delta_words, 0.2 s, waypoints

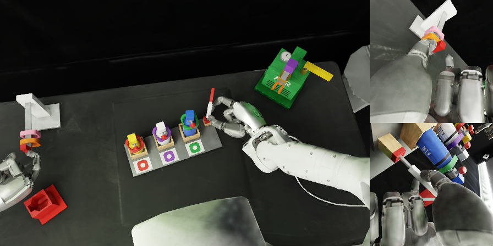R 75 939 358, -89 44 16, -19 -3 -98, 9, tips -46 -86 194, -45 -101 194, -27 -76 100, -7 -79 93, 14 -82 84. L -427 859 212, -12 27 96, 99 -4 14, 31, tips -47 75 196, -45 114 196, -26 77 98, -6 78 94, 16 80 88. Camera 1028, 0 94 33, 100 0 0

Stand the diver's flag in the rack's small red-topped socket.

R down 4 tipaway 0 close 9t500500500i500500500l500500500 L open 1t500500500i500500500m500500500l500500500
